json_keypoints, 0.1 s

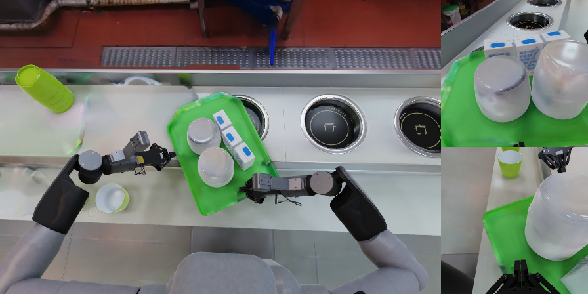R 282 -33 180, 3 80 -59, 100 -3 1, 0. L 404 202 165, 31 -73 -60, -93 -37 -2, 0. Camera 153 0 1007, 31 4 -95, 1 -100 -4
{"right": {"points": [278.1, -129.7, 251.8, 271.9, -32.9, 180.4, 291.9, -33.6, 180.6]}, "left": {"points": [366.6, 289.7, 237.7, 394.6, 197.9, 165.0, 413.2, 205.4, 165.5]}}

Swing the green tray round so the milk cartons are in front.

{"right": {"points": [301.5, -198.8, 253.7, 303.0, -104.5, 178.7, 322.8, -106.9, 178.7]}, "left": {"points": [343.8, 265.3, 243.9, 359.6, 175.3, 165.5, 378.9, 180.3, 166.2]}}
